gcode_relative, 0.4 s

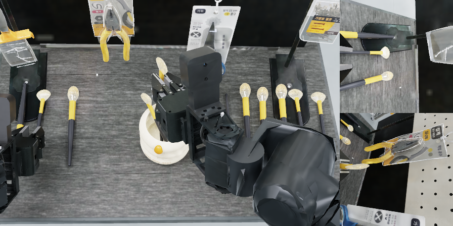R 545 37 238, 79 42 -44, 43 -90 -10, 7. L 517 289 71, 73 -2 -68, -2 -100 1, 19. Camera 153 29 875, 47 -1 -88, 3 -100 3

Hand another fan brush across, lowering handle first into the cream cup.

T1 G91 G1 X4.2 Y-4.7 Z-1.1 A-1.3 B-1.6 C-1.3 S0.0
T2 G91 G1 X6.5 Y6.9 Z-9.1 A0.4 B2.0 C1.0 S20.4
